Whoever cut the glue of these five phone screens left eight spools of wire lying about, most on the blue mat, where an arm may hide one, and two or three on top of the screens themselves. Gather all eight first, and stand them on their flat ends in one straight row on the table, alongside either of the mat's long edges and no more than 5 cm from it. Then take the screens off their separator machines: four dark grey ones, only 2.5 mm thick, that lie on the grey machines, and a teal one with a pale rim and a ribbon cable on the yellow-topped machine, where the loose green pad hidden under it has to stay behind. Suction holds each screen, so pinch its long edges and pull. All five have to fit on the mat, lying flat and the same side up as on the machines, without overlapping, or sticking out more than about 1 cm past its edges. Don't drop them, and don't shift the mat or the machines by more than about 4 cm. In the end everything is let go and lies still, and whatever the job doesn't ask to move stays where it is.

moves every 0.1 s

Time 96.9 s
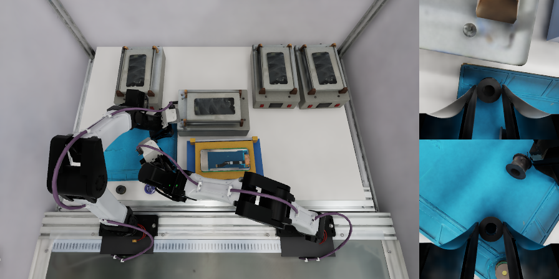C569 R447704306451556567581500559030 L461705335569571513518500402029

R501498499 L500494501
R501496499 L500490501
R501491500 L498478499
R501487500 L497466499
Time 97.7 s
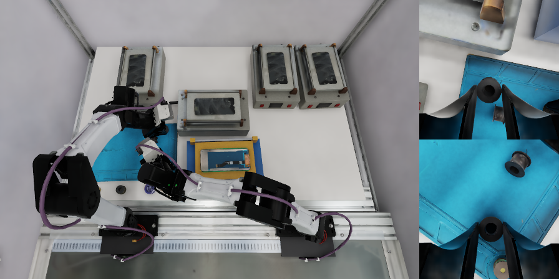C569 R448704306452558566580498560030 L456693332569570520525502403029

R492455492500490502490 L462495470497475501490
R488454490501486503490 L463501473498473501490
R485457487501484504490 L462500481500471502490
R484462486501483504490 L460500484501470503490
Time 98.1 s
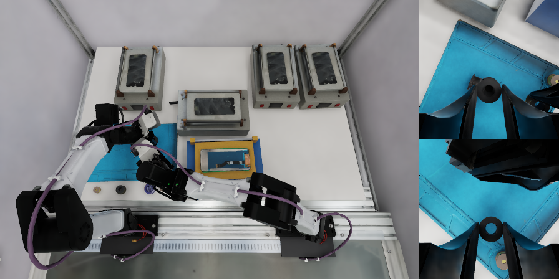C569 R446699303446559560573498569030 L447693321564569532547497412029

R483467484501482503490 L459500486502470504490
R482470483501482504490 L459501485501470504490
R481470482501482504490 L459503484501469504490
R480469482501482505490 L459503483501469504490
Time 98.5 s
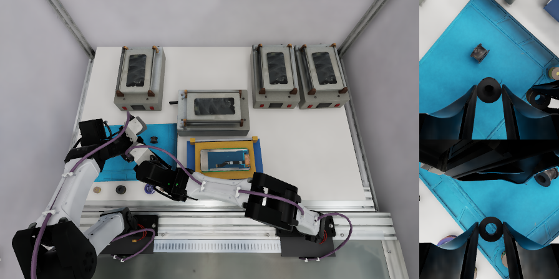C569 R444699299438561550561497579030 L437692315553569549569497428029

R479468481501481506490 L459504482500469504490
R477467481501481507490 L458504482500469504490
R476467481502481508490 L457505482500469504490
R475467481502481508490 L457507480499469504490
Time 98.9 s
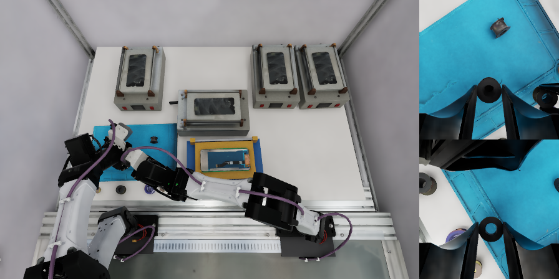C569 R441699294432562539548498588030 L427692310537569562587498450029

R476469482502481508490 L458508478498469504490
R475471481501481507490 L458508476498469503490
R476474481501481507490 L459509474497469503490
R476479480501480506490 L459510473496469502490
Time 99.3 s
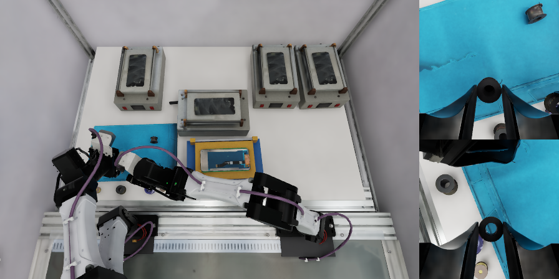C569 R436695291424559528534499594030 L416692304517568571597500477029

R479487479501480504490 L461510472496470502490
R480493478500480503490 L461510472496470502490
R481499479500481502490 L461511471496470501490
R483504479500482501490 L461510471496470502490
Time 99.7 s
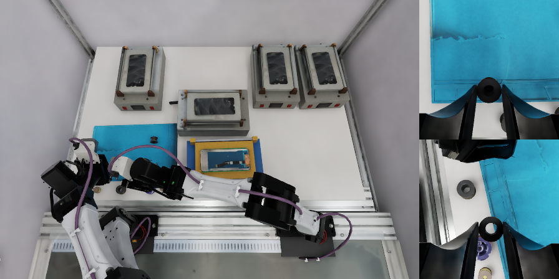C569 R432693287419557515518499598030 L406692297497568573600499504029

R486507481499483501490 L461510471496470502490
R487506482499485501490 L462510470496470502490
R488506484499487501490 L463510471497472502490
R488506485500489501490 L464510471497473502490
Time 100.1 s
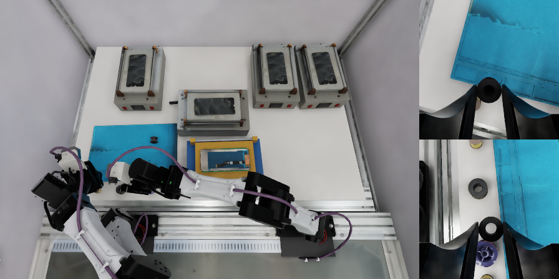C569 R430697283418557506506499600030 L396694290479569569595498531029

R490507487500491501490 L466510474497478502490
R490508489500493501490 L466510476497481503490
R491507490499494502490 L468512479497486504490
R490506491499496503490 L471514481498490504490
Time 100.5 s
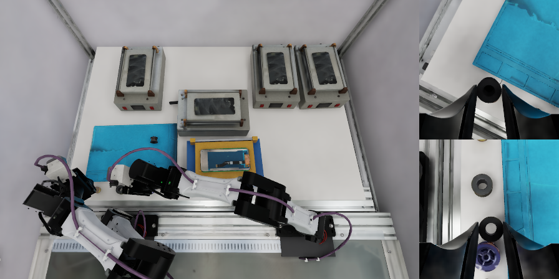C569 R429701282419559502502499600030 L388696284468571563587496549029

R490501491499496503490 L479511487498495505490
R491502492500497503490 L482510491499498506490
R492503492499497502490 L484510495499501507490
R493504492499497502490 L486510495499501507490
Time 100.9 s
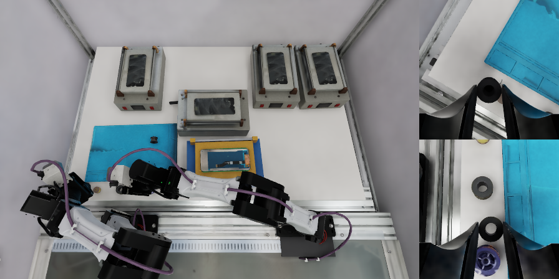C569 R428701282418558502502499600030 L385700281466571561585496552029

R494506491499497501490 L487511495499500506490
R494506491499497501490 L489509496499500506490
R495506491499497501490 L490509496499500506490
R495505491499497501490 L491508496499500506490
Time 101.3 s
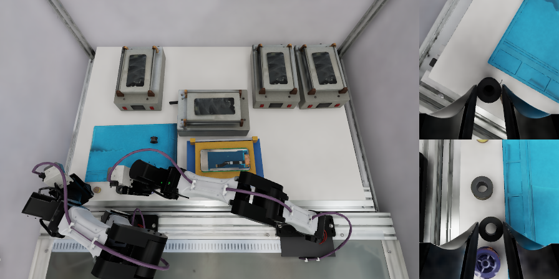C569 R428702282418557502501499600030 L384702281466571562586496552029

R495506491499497501490 L491508496499500506490
R496507491499497501490 L491509497499500506490
R496508491 L492508497498500505490
R497508491 L493506497498500505490
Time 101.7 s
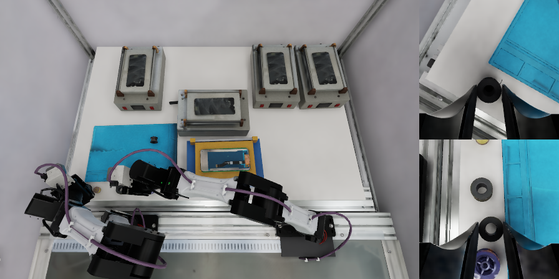C569 R428702282417556502501499600030 L384704281466571562586496551029

R497508491 L492503497498500505490
R498507491 L493502496498500506490
R498506491 L493502496498500505490
R498506491 L494502496498500505490
